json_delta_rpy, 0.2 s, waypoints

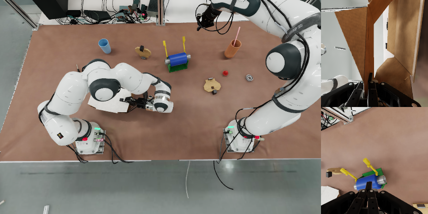R 628 -241 287, 6 37 -93, -14 -92 -37, 1. L 198 287 112, 16 99 3, -2 4 -100, 4. Camera -151 9 1051, 30 1 -95, -1 -100 -1

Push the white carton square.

{"right": {"position": {"x": 0.1, "y": -0.5, "z": 0.0}, "rotation": {"roll": 0.7, "pitch": -0.1, "yaw": 0.0}}, "left": {"position": {"x": -20.7, "y": -13.7, "z": 71.4}, "rotation": {"roll": -1.4, "pitch": 8.7, "yaw": 2.0}, "grip": 0.00}}
